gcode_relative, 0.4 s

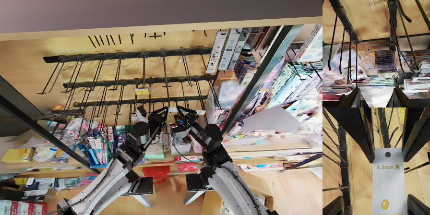R 238 -51 786, 80 60 4, 4 -12 99, 67. L 237 6 808, 83 -56 -8, 0 -14 99, 33. Camera -159 31 1420, 56 -1 -83, -6 -100 -2

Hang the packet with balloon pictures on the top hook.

T1 G91 G1 X0.0 Y-0.2 Z0.7 A0.0 B0.0 C0.2 S67.7
T2 G91 G1 X0.0 Y0.0 Z0.0 A0.0 B0.0 C0.0 S28.0
